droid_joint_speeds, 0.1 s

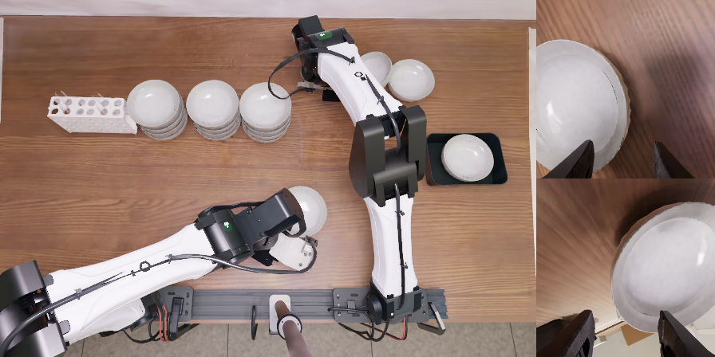R joints 16 140 120 -66 43 -59, 499 -216 79, 25 -64 -73, 91 -11 40, 39. L joints -60 83 47 -29 5 55, 143 -39 86, 12 -42 -90, -88 38 -29, 37. Camera 59 -4 785, 28 -1 -96, 1 -100 1

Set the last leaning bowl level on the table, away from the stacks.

[0.00, -0.01, -0.03, 0.03, -0.03, -0.02, 0.61, 0.00, 0.00, 0.00, 0.00, 0.00, 0.00, 0.61]
